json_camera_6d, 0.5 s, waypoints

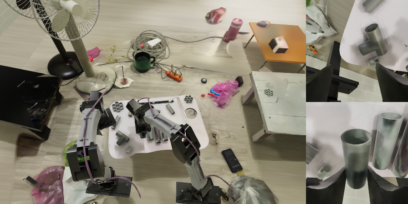R -60 179 982, -8 41 91, 99 -8 12, 32. L -250 152 917, -5 41 91, 87 -42 24, 70. Camera 985, 2 -55 -84
{"right": {"position": [-0.060, 0.179, 0.982], "rotation": [-0.122, -0.908, 0.400, 0.989, -0.080, 0.122], "gripper": 0.032}, "left": {"position": [-0.250, 0.152, 0.917], "rotation": [-0.482, -0.807, 0.342, 0.875, -0.421, 0.240], "gripper": 0.070}}

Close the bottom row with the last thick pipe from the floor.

{"right": {"position": [-0.060, 0.195, 1.008], "rotation": [-0.141, -0.887, 0.440, 0.989, -0.103, 0.110], "gripper": 0.000}, "left": {"position": [-0.250, 0.152, 0.917], "rotation": [-0.482, -0.807, 0.341, 0.875, -0.421, 0.240], "gripper": 0.070}}
